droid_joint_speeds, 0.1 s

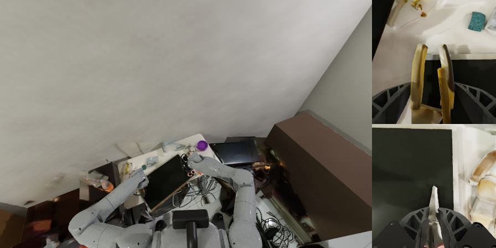R joints -15 -67 -7 -75 102 48 -23, 522 -7 36, 30 23 -93, 62 -79 0, 14. L joints 41 -21 -22 -110 -138 9 77, 398 340 48, 25 23 -94, 61 -79 -4, 59. Camera -69 16 1169, 69 -2 -72, -3 -100 0

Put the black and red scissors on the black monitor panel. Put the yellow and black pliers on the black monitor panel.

[0.21, -0.05, -0.32, 0.02, 0.17, -0.15, 0.07, 1.00, 0.05, -0.04, 0.04, 0.06, 0.05, -0.01, -0.07, 0.77]
